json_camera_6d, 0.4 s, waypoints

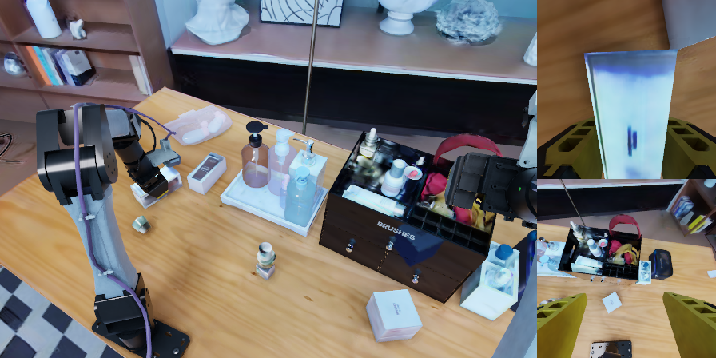R 304 20 415, 32 4 95, 92 23 -32, 93. L -316 23 915, 13 59 79, 70 51 -50, 50. Camera 705, 0 -69 -72
{"right": {"position": [0.304, 0.020, 0.415], "rotation": [0.234, -0.971, -0.037, 0.917, 0.233, -0.325], "gripper": 0.093}, "left": {"position": [-0.316, 0.023, 0.915], "rotation": [0.704, -0.620, 0.348, 0.698, 0.513, -0.499], "gripper": 0.050}}

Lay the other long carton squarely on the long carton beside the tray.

{"right": {"position": [0.304, 0.021, 0.415], "rotation": [0.236, -0.971, -0.037, 0.916, 0.234, -0.325], "gripper": 0.093}, "left": {"position": [-0.310, -0.008, 0.885], "rotation": [0.662, -0.658, 0.360, 0.740, 0.495, -0.456], "gripper": 0.009}}
